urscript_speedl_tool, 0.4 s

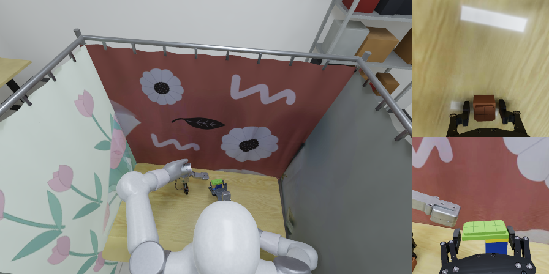R 101 1092 533, -22 -1 97, 97 -1 22, 70. L -92 1212 552, 1 100 2, 21 1 -98, 45. Camera 1230, 2 77 63, 100 -3 0

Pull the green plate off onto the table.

speedl(in_tool([-0.026, 0.021, -0.006, 0.00, 0.00, 0.00]), a=5) # right
rq_move(0) # right
speedl(in_tool([0.045, 0.012, -0.181, 0.00, 0.00, 0.01]), a=5) # left
rq_move(88) # left
